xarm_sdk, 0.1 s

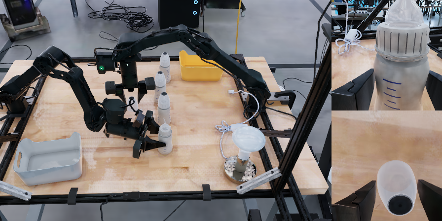R 1 23 58, -1 -1 -100, 16 -99 1, 41. L -192 -96 58, -24 -97 -10, -97 24 1, 46. Camera -873 -73 813, 74 -3 -68, -3 -100 1
right.set_servo_cartesian([0.8, 23.1, 58.1, 179.4, 0.8, 9.4])
right.set_gripper_position(443)
left.set_servo_cartesian([-191.6, -96.3, 58.4, 176.5, -84.0, -100.3])
left.set_gripper_position(495)

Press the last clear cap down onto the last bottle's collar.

right.set_servo_cartesian([-21.3, -1.1, 96.7, 179.5, 0.8, 11.3])
right.set_gripper_position(0)
left.set_gripper_position(8)
